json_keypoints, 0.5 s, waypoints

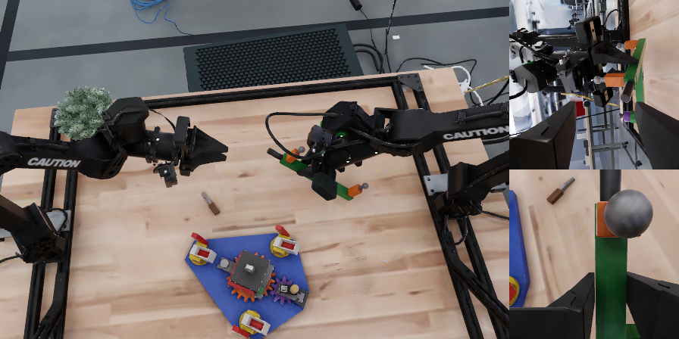R 95 -123 109, 10 67 -74, 93 -32 -17, 20. L 111 50 190, -18 -97 -13, 7 12 -99, 39. Camera -247 8 884, 41 -3 -91, -10 -99 -2
{"right": {"points": [83.0, -202.7, 197.7, 76.0, -116.1, 112.5, 113.1, -129.1, 105.7]}, "left": {"points": [133.1, 166.4, 206.2, 113.2, 53.1, 161.3, 108.8, 46.0, 219.6]}}

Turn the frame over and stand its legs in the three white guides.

{"right": {"points": [58.0, -169.5, 216.8, 34.5, -57.5, 177.8, 62.3, -55.6, 176.6]}, "left": {"points": [100.3, 189.6, 210.8, 78.8, 71.8, 180.1, 62.4, 74.9, 237.2]}}
